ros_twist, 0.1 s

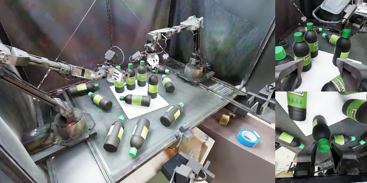R -3 -44 184, -2 -13 -99, 85 -53 6, 28. L 56 128 214, 20 -92 -32, -98 -22 1, 66. Camera -570 479 604, 66 -47 -59, -58 -82 0

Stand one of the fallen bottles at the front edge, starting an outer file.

right_twist: {linear: {x: -0.137, y: 0.024, z: 0.007}, angular: {x: 0.00, y: 0.00, z: 0.00}}
right_gripper: {position: 0.000}
left_twist: {linear: {x: 0.000, y: 0.000, z: 0.000}, angular: {x: 0.00, y: 0.00, z: 0.00}}
left_gripper: {position: 0.066}
